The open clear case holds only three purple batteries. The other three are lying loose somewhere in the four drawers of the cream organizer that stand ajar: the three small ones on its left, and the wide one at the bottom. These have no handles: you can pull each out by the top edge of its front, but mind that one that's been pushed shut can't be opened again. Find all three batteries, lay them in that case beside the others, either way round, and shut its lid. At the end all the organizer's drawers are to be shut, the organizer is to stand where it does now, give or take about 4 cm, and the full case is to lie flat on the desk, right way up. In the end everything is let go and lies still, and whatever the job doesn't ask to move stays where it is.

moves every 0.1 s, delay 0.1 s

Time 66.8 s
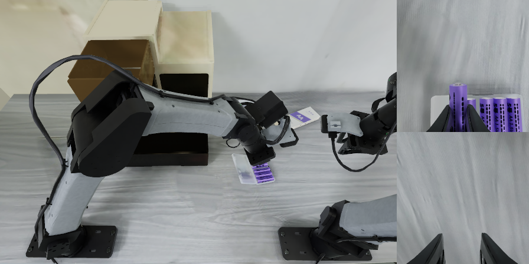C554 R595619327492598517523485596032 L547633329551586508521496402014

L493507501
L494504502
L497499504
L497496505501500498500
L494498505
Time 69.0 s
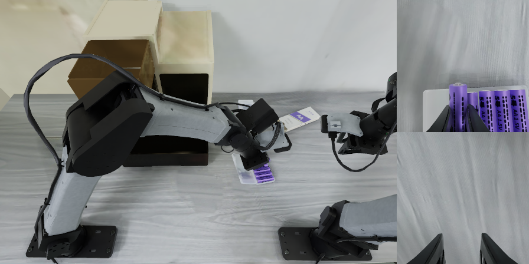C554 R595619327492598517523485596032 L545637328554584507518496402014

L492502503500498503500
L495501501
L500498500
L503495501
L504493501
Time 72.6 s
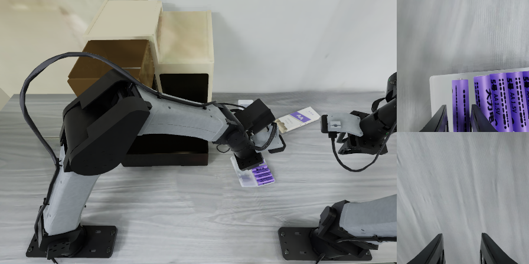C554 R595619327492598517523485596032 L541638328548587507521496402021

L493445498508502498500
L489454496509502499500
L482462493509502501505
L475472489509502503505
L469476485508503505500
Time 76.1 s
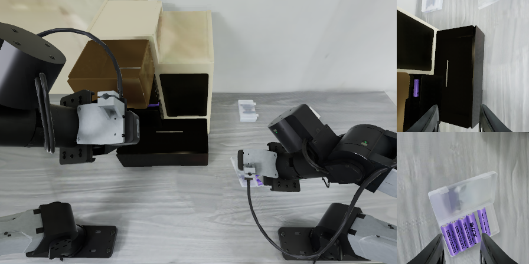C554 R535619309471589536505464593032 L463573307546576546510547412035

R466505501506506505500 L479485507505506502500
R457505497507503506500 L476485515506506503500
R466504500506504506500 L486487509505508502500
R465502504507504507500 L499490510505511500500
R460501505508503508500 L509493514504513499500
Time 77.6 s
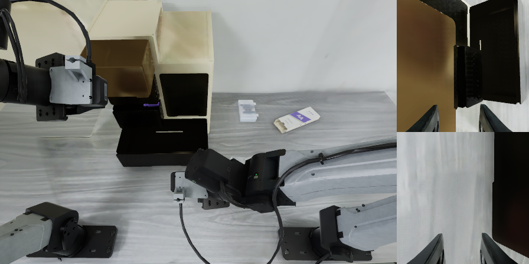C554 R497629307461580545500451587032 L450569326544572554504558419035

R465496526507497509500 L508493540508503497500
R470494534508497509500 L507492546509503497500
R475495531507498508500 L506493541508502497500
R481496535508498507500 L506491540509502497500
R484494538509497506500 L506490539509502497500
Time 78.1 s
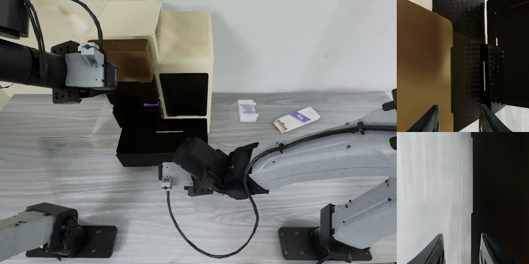C554 R489631317457576549500446584032 L450571338544571555504560420035

R485493533507497506500 L505489532508502497500
R487493538509498505500 L505489533507502497500
R487492543510498505500 L505488533506502497500
R487492538510499505500 L505487529506502497500
R488491543511500506500 L505487525506502497500
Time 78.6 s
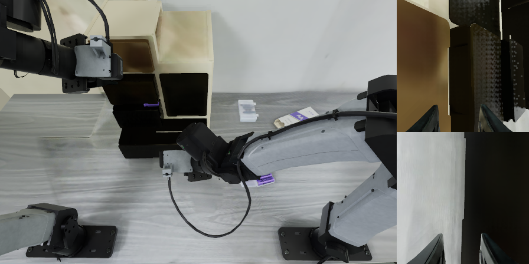C554 R488632328455573552498442581032 L450571347544569557503562422035

R488491545511499506500 L505487521505502497500
R489490540510500506500 L505487518505502497500
R489490542510500506500 L505488516505501497500
R489490541511499505500 L505488515506501497500
R489490542509500505500 L505488513506501497500
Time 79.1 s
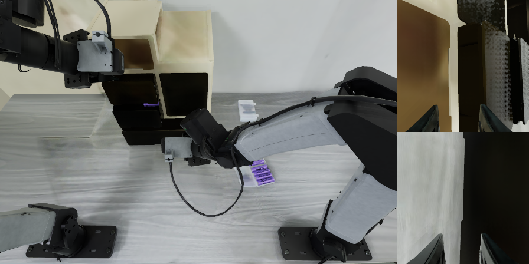C554 R487633340455569556497436577032 L450571349545569556503562422035

R490490541508500505500 L505488511506501497500
R490490535506500505500 L506487496506501497500
R491490531506500505500 L506486481505501497500
R491490523505500505500 L506489467505501497500
R492492516505500505500 L506498459
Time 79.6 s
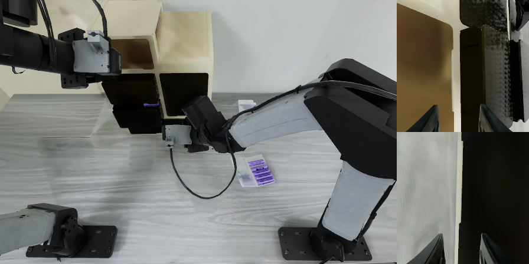C554 R486633351454568558497434575032 L450568346546566560503566425035

R493492513505501505500 L505507469
R493492513505501505500 L503524483495499499500
R494492513505501505500 L502537494494498499500
R494492513505501505500 L503535500495499499500
R494492505505502505500 L504527504
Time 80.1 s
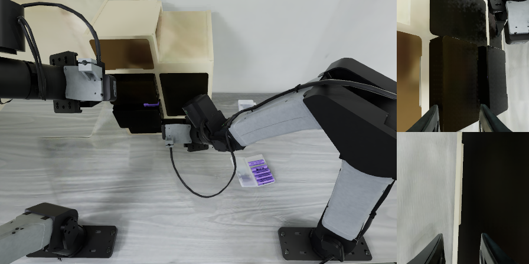C554 R486632351454568557496434575032 L451574334546566559503565424035

R494491499505502505500 L505516508503499498500
R494491494505502505500 L505517508503499497500
R496491492504502505500 L505516508502500497500
R496490492504502505500 L505510508502500497500
R496489492504502505500 L505507508502500497500
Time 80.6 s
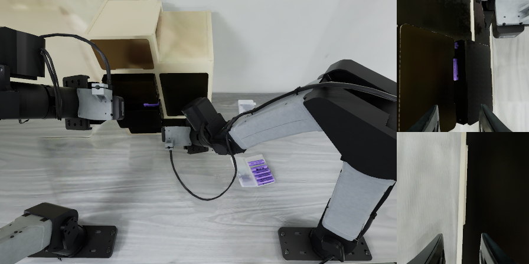C554 R486633349454567558496433574032 L451584333546567558503564424035

R496489493503502505500 L506505507502500497500
R497491492503502505500 L505506506
R497492492503502505500 L505506506
R498493491502502504500 L504507506
R498492491502502504500 L504507506
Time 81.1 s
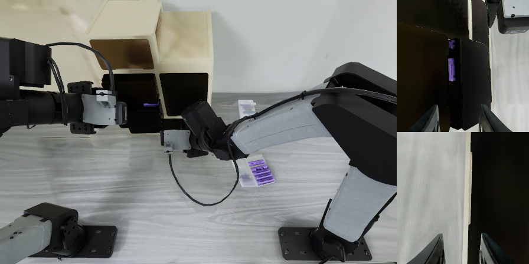C554 R486632346454566559497432573032 L451587334546567559503565424035

R497492494502502504500 L504505505
R499493497502502504500 L505501505
R500496498502502503500 L505498505
R500497499502502503500 L504498505
R499496499502502503500 L504499504
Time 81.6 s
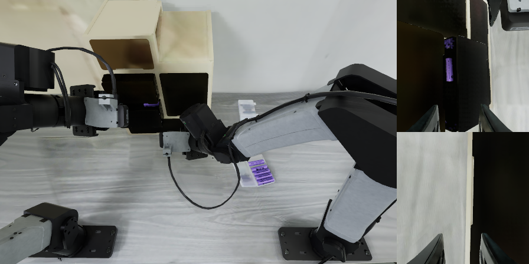C554 R485631344453565559498432573032 L451589334546566559503566425035

R498495499502501504500 L504499504
R498495499502501504500 L504499504
R498495499502501504500 L504499504
R497494499502501504500 L504499504
R497494499502501504500 L504499504
R497494499502501504500 L504499504
R497494499502501504500 L504499504
R497494499502501504500 L505500504
R497494500502501504500 L505500504
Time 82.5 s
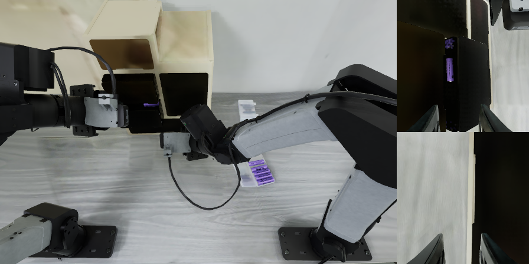C554 R486631344453565560498432573032 L451589334546566560503566425035

R498495501502501503500 L504500503
R499496502 L504501503
R499498501 L504501502
L504501502
L504502502
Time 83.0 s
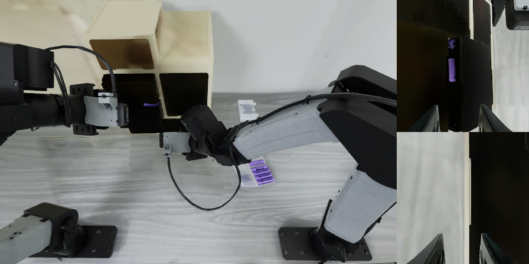C554 R485630344452563561500431572032 L451588335546565560504566425035

L504501502
L504501502
L504501502
L504502502
L504502502
L503502502
L503502502
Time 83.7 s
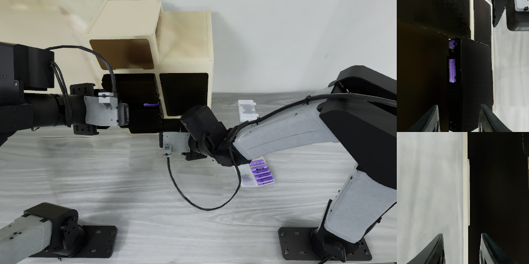C554 R485629344452563561501430572032 L451588335546565560504566425035

L503502502
R504493496496501499500 L503501512
R508486491493503497500 L502501522
R513475485488504495500 L502500534
R514467482484505493500 L502496541
R516463483482506492500 L503488540505503498500
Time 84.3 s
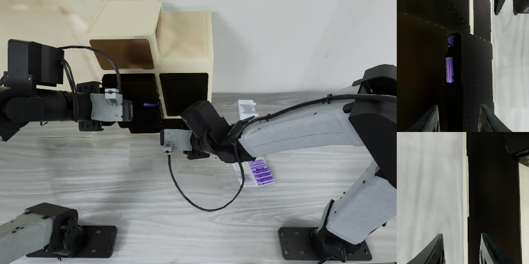C554 R487624342455567559502434575032 L451593340545569557504562422035

R520466483480506490500 L503483536507503498500
R520484484482505489500 L503481527508503498500
R522486486481504488500 L503481524508502498500
R523482489480505488500 L503482522508502498500
R519479492482504490500 L502482521507502498500
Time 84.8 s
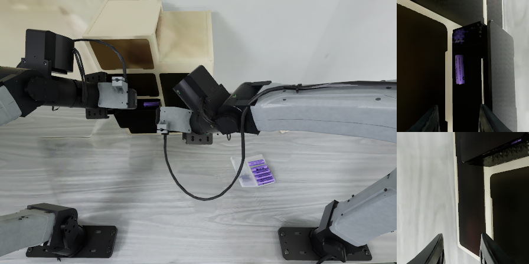C554 R490608339462577551504446584032 L451594349546569556504561421035

R519475494482505491500 L502484518507502498500
R522480491479505488500 L501483517507501499500
R520489491481503488500 L501483517508501499500
R518493491482503489500 L500483516508500499500
R520498489482502489500 L500483516508500499500
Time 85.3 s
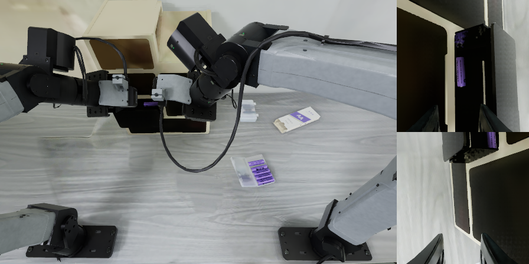C554 R493592340468585543507457590032 L452594349547570554503560420035

R515502491485502491500 L501485506502500499500
R512506493489501493500 L501486495496500499500
R510511492491500494500 L501490486491500499500
R507510495493500496500 L501499476485500499500
R504509497494500497500 L501513477485500499500
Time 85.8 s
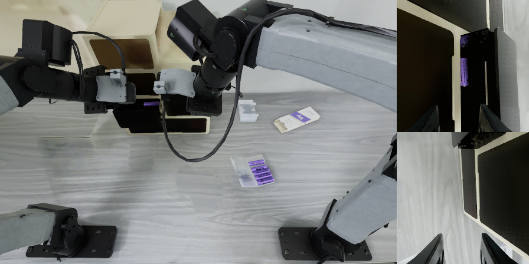C554 R496590338474590535506465594032 L452591348547571553504558419035

R503508498494500497500 L501520482489500499500
R503508498494500497500 L502524490494500498500
R503508499495500497500 L502530493496501498500
R503507499495500498500 L503529497498501498500
R502507500495500498500 L504524500
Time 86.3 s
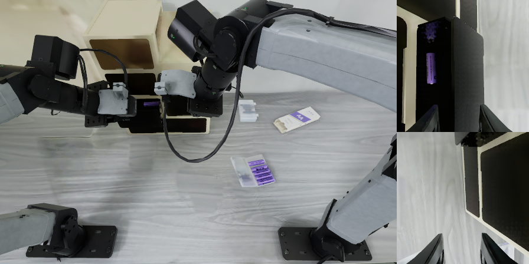C554 R496591337475591534505466594032 L451601343545577544504548412035

R502507500495500498500 L505514489502501497500
R502507500495500498500 L504508475
R502507500495501498500 L504504460
R503507500495501498500 L505504452497501499500
R502506500496500498500 L504507452494501499500
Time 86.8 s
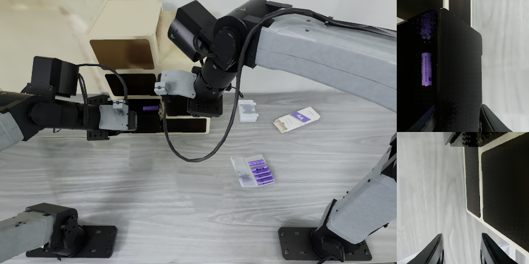C554 R496591337475591533506467594032 L451603337547573549504554416035

R502504500497500498500 L502511452492500500500
R501503500497500498500 L500514458491499501500
R501503500497500498500 L499514461490499501500
R501503500 L499514471490499501500
R501503500 L498514480490499501500
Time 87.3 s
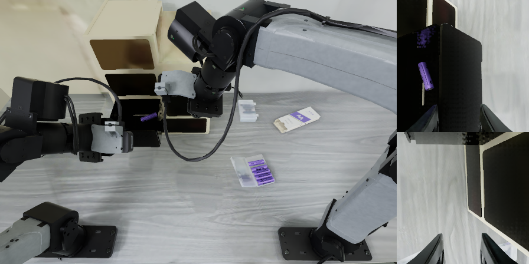C554 R497592337476591532506468595032 L453602323549571551504556417035

R502504500 L498508488491499501500
R501503500 L498502490492499501500
R501504500 L498487491492499502500
R501503500 L498474492492500502500
R501504500 L499475495494500501500
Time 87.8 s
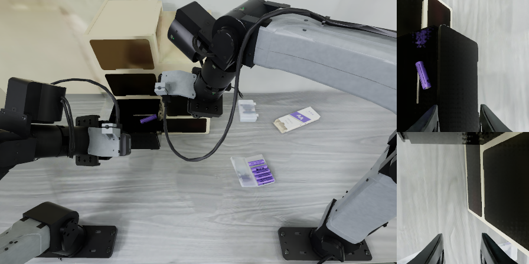C554 R497592337476591532506468595032 L452600321548573549505553415035

R501503500 L498476499494500501500
R501503500 L497482500491500501500
R501503500 L497484502492500501500
R501503500 L497489506489501500500
R501503500 L497495505487502500500
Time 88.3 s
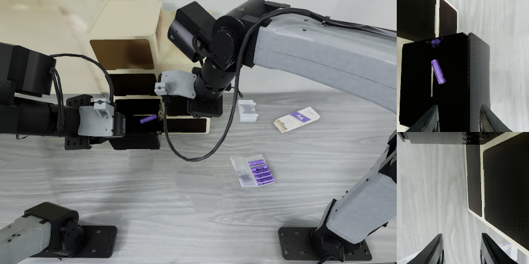C554 R497592337476592532506468595032 L451590323546577545506548412035

R501503500 L497496506486502500500
R501503500 L499497504487503500500
L500497500490503499500
L500495499492503498500
L500495500492502498500
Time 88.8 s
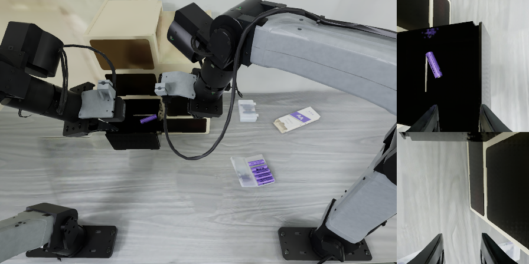C554 R497593337477593530505470595032 L449591328543584533506534406035

L500496502491502498500
L500496502491502499500
L501497500493502498500
L502497497495502498500
L502497495497502498500
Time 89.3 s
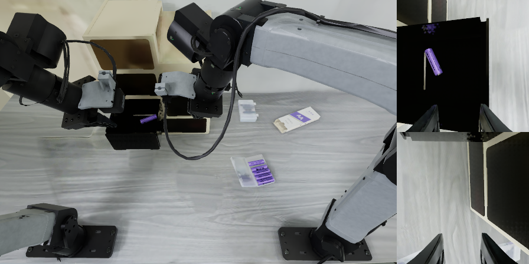C554 R497593337477593530505470595032 L448591330543586527506527404035

L503496496498502498500
L503496497498502498500
L503496497498502498500
L503495497498502498500
L503495497498502498500
L503495497498502498500
L503496497498502498500
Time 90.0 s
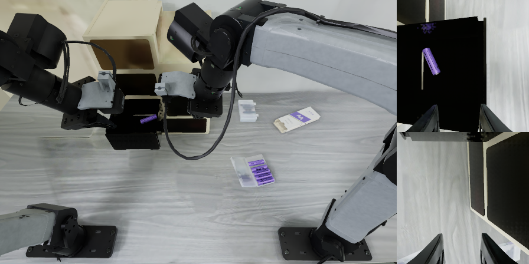C554 R497593337477593530505470595032 L448591330543587526506526404035

L503496497498502498500
L503497498499502498500
L502498498498501498500
L502498498
L502498498
L502498499
L502498499
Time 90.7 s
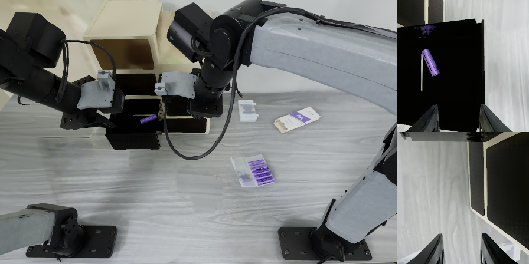C554 R497593337477593530505470595032 L449590329543587525505525403035

L501498499
L501499499
hold
hold
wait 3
L501500490502501499500
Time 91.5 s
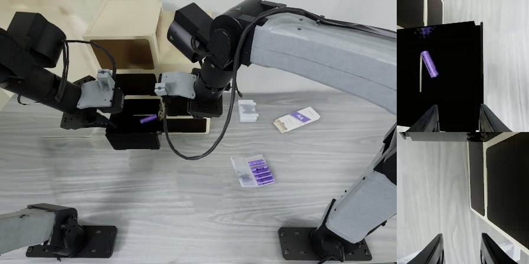C554 R497593337477593530505470595032 L449590329544586524505524403035

L500501480504501499500
R491499501501500500506 L500506466507501499500
R481499503502500500506 L501511457509501499500
R480499503 L502512466507501499500
R473499501503501499505 L502516479506500500500
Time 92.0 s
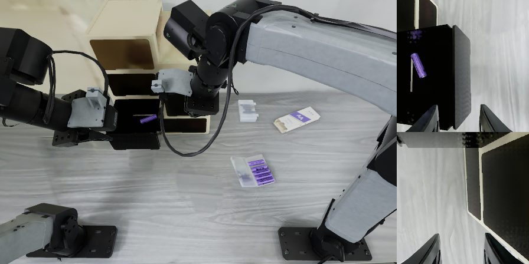C554 R494592339476592531506470595037 L449590318547583531504533406035

R466497501503501499505 L500521490506498500500
R460495502504502499500 L500528492505498501500
R459497502504502499506 L500529496508497501500
R462499500504503497506 L501529502509497501500
R462499500503503497500 L501531506510497501500
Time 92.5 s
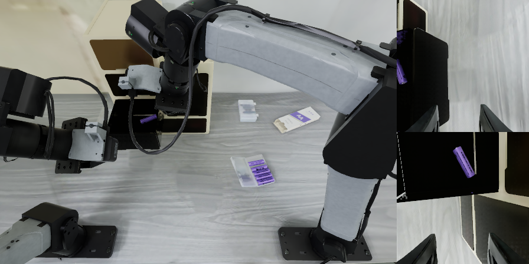C554 R477590341474590534505466594045 L450598310549580535502539408035

R476501499502503497500 L500523510508496501500
R478508500503503496500 L499518510508496500500
R478514501503503495500 L500515511509496500500
R471515503504502496500 L500517509508497500500
R477528503501502494500 L500512508506497501500
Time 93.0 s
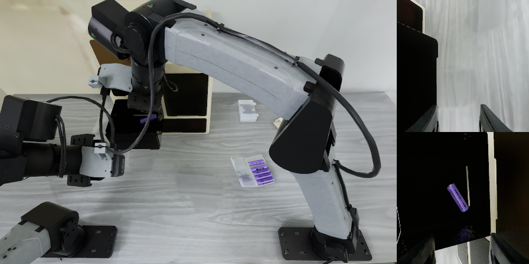C554 R463590343474589539507462592046 L451607310549577540502545411035

R489538503499503492500 L499505509505497501500
R499530502499503492500 L498502508504497501500
R501527504499503493500 L498503507503497501500
R501524506499503495500 L498504506503497501500
R501522506499503496500 L498504506503497501500
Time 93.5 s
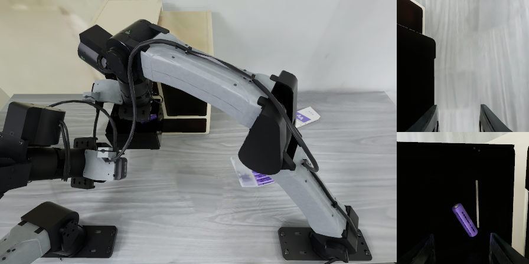C554 R458601345480591537505463593046 L451608310550576542502548412035

R501522506498502496500 L498504506503497501500
R500521506499502496500 L498504505502497501500
R501520506499502497500 L498504505502497501500
R502516505499502497500 L498504505502497501500
R501513504499502498500 L498504505502497501500
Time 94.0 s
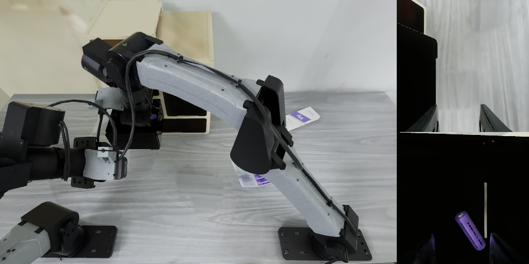C554 R457608346483592536505465593046 L451608311550576543502548412035

R501515504499502497500 L498504505502497501500
R501516504499502497500 L498504505502497501500
R501515504499502497500 L498504504502498501500
R502512503499502498500 L498502503
R502508502 L499500502
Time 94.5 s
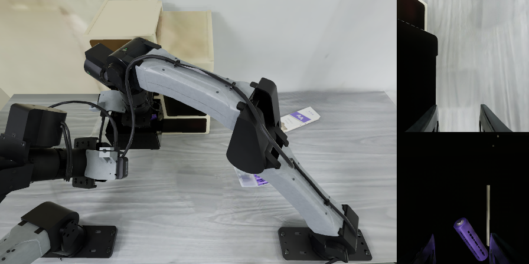C554 R457612347485593535505466594047 L451609311548576544504549413035

R503506501
R502506500
R502506500
R502506500
R502506500
R502506500
R502506500
R502506500
R502506500
R502506500
R502506500
R502506499
R502506500
R502506499
R502506499
R503506499
R503506499
R503506499
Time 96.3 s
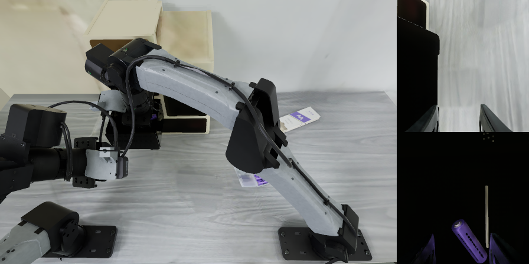C554 R457612348485593535506466594047 L450609312548575545504550413035

R502504499
R502504500
R502503500
R502503500
R502503499
R502503500
R503505501
R504506502498501499500
R504509502
R503511502
R502511500
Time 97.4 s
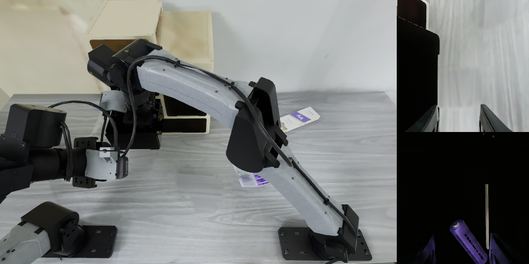C554 R458614349486593534506467594047 L450609312548575545504550413035

R501509499
R500509499
R500509499
R500508499
R500508498499499499495
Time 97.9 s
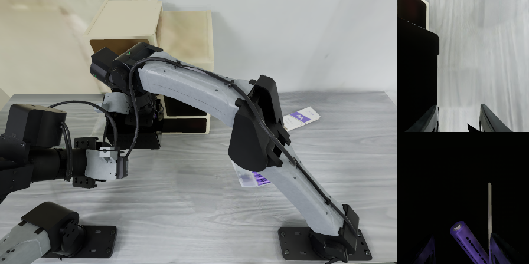C554 R458615349486593534507467594047 L450609312548575545504550413035

R501508498499500499495
R501508498499500499492
R501507498499500499492
R502507498499500499492
R502506498499500499492
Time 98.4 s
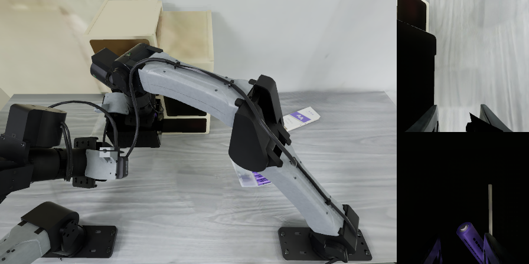C554 R458615349485593534507466594035 L450609312548575545504550413035

R503507498499500498492
R504507496498499498492
R504506496498499497492
R504506496498500497492
R505505496498500497492
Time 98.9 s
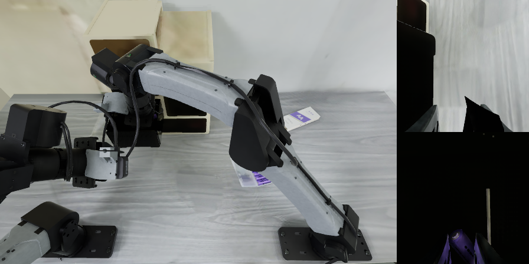C554 R457616350484592535507466594022 L450609312548575545504550413035

R505505496499500497492
R505506496498500497492
R506506495498499497492
R506507494498499497492
R506507494497499496495
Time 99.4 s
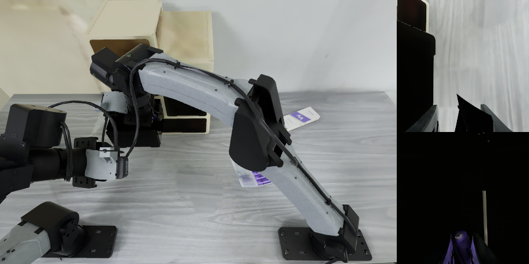C554 R457615350483592536508465593018 L450609312548575545504550413035

R506507494497500496495
R507507494497500496506
R506507494497500496500
R506508494497500496500
R506508494497500496500
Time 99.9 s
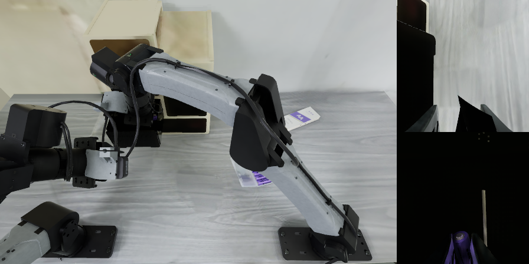C554 R457615350483592536507465593017 L450609312548575545504550413035

R505507494497500497500
R505507494497500497500
R505507494497500497500
R506508494497500496500
R506508494497500496500
R506508494497500496500
R506508494497500496500
R506508494497500496500
R505507495497500497500
R504507495498500497500
R504507495498500497500
R504507495498500497500
R504507496498500497500
R504507496498500497500
R504507496498500497500
R504507496498500497500
R504507496498500497500
R504506497498500498500
R504506498
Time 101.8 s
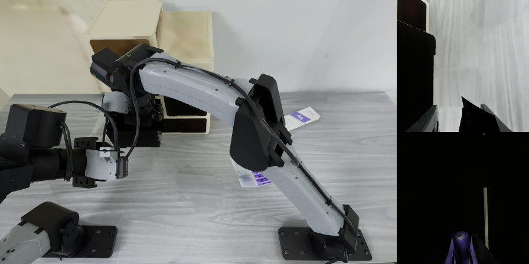C554 R458615350485592535507466594016 L450609312548575545504550413035

R501504499499500499506
R499503500
R498502500
R497494499501500501500
R495486497502499502500
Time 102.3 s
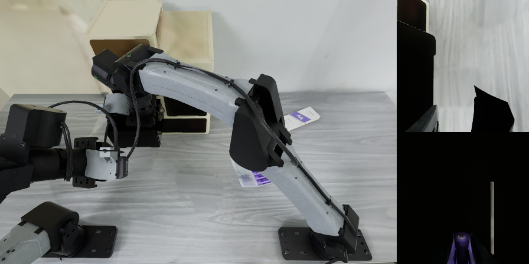C554 R458616349486593534507467594014 L450609312548575545504550413035

R493473496504499504500
R489461496507498507500
R484446496510497512500
R481435496513495516500
R491422496513495517500
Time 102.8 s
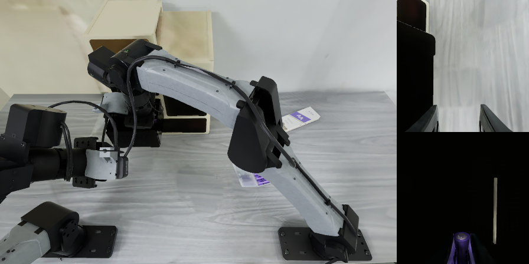C554 R458613346487594533505468595014 L450609312548575545504550413035

R493424499513496517500
R501417499513495516500
R513433498510495512500
R526449495506495507500
R536458495504495504500
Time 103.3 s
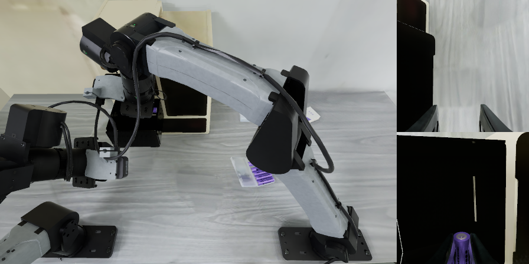C554 R461597343478590537504463593014 L450609312548575545504550413035

R525460499505495506500
R528466502505496506500
R531473501504495506500
R537478498503495505500
R525474502505495507500
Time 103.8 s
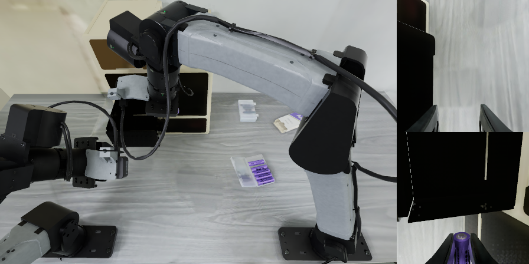C554 R477595340483593531499468595014 L450609312548575545504550413035

R523475503505495508500
R523480502505494507500
R532487500503494505500
R524484503505495506500
R523485503505495507500
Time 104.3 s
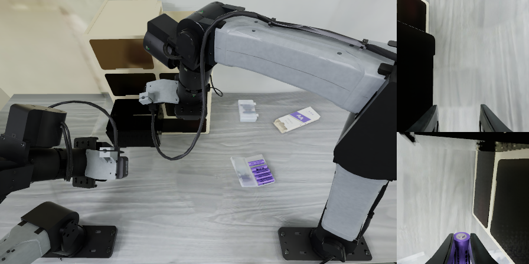C554 R492597338487596526496474596014 L450609312548575545504550413035

R524488502505494506500
R530494500503494505500
R523490503505495505500
R522493503505494505500
R523496502504493505500
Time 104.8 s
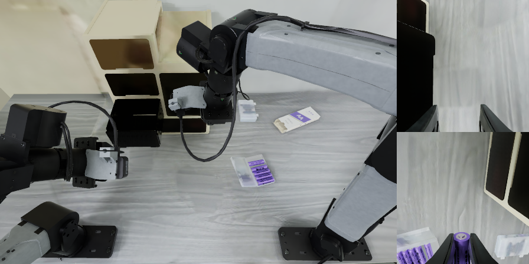C554 R506601337490597520493479597014 L450609312548575545504550413035

R529502500503493504500
R522497503504494504500
R520499503504493504500
R520502503504493504500
R527509500502493502500
